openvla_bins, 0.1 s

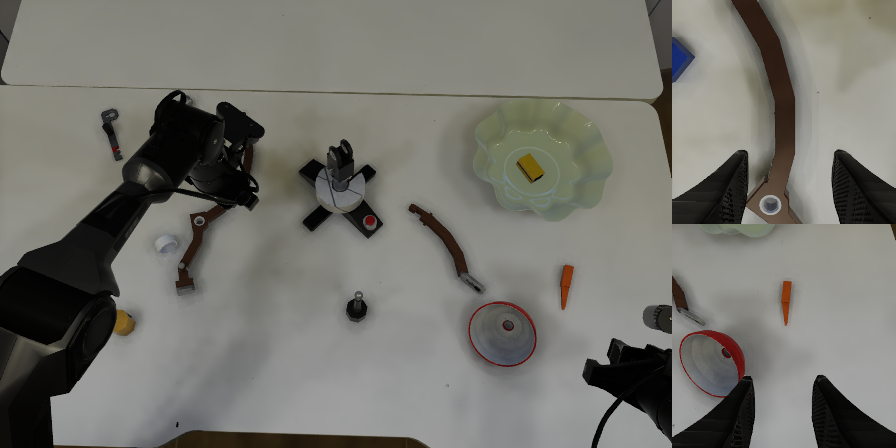R 324 141 628, 9 -21 97, 98 19 -5, 27. L -172 -51 876, -2 26 97, 81 57 -14, 41. Camera 863, 0 -38 -93

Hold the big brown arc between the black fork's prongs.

128 128 128 128 128 128 72 128 128 128 128 128 128 103
